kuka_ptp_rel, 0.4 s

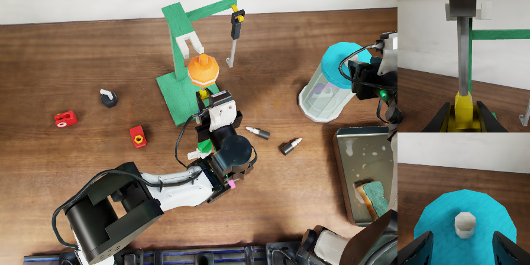R joints -30 79 61 -18 -31 -20, 394 -368 258, 86 11 -51, 13 -99 1, 50. L joints -61 108 54 60 -80 6, 342 -12 236, 94 35 0, 35 -94 0, 23. Camera -1 5 890, 36 0 -93, -4 -100 -1

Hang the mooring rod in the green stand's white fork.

L: PTP_REL {A1 1.56, A2 -0.03, A3 0.42, A4 -1.21, A5 1.46, A6 -0.81}
L: GRIP(0.0)
